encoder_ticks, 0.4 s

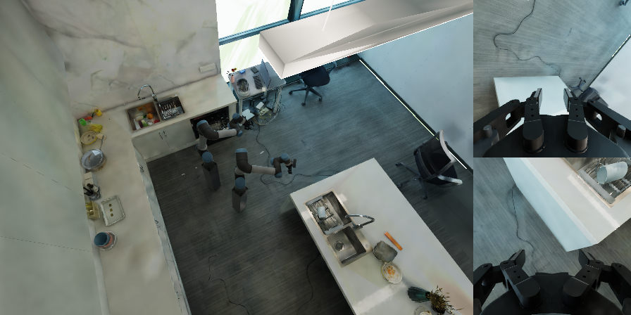R joints -227 -88 110 -137 -97 15, 468 -600 631, 19 -39 -90, -89 -45 0, 85. L joints -198 -78 108 -158 -115 -107, 623 81 640, 41 -57 -71, 87 0 50, 35. Camera -727 -806 2987, 35 29 -89, 64 -77 0
-534,1052,3295,489,940,2214,85,-202,1156,3277,249,742,831,35

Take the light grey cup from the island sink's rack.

-657,1210,3281,206,904,2197,85,-202,1156,3277,249,742,831,35
